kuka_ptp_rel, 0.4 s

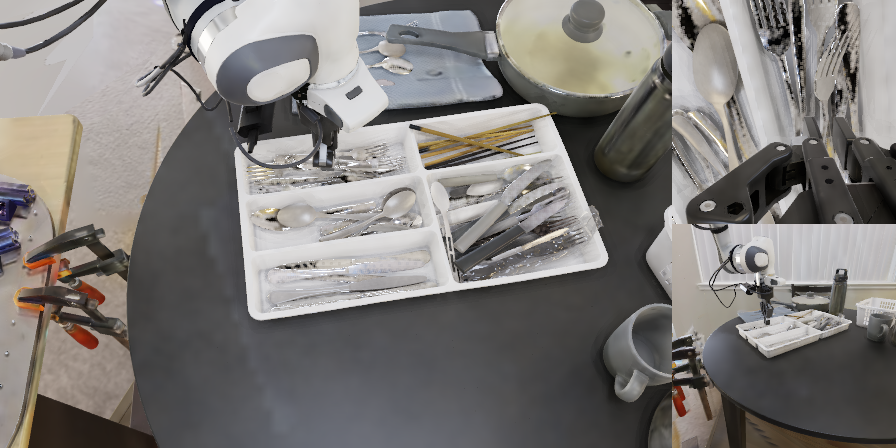R joints 23 38 1 -119 -2 158 34, 523 231 52, 1 0 -100, 13 99 0, 16. Camera 517 -243 766, 1 45 -89, 100 -6 -2

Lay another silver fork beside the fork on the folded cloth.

PTP_REL {A1 0.06, A2 0.88, A3 -0.05, A4 0.43, A5 0.00, A6 0.46, A7 0.01}
GRIP(17.1)
